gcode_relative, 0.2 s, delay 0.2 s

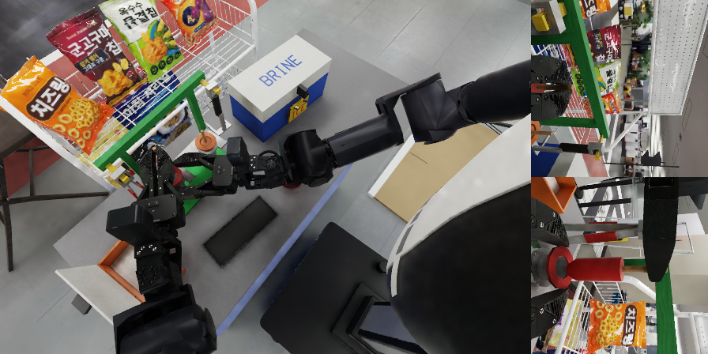R 551 134 113, 79 60 -12, 60 -80 0, 55. L 545 125 229, 78 -63 -6, -63 -78 1, 7. Camera 197 207 704, 26 -33 -91, -79 -62 0

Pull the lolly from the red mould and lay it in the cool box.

T1 G91 G1 X0.0 Y0.0 Z0.0 A0.0 B0.0 C0.0 S14.7
T2 G91 G1 X0.0 Y0.3 Z0.1 A0.0 B0.0 C0.0 S0.0
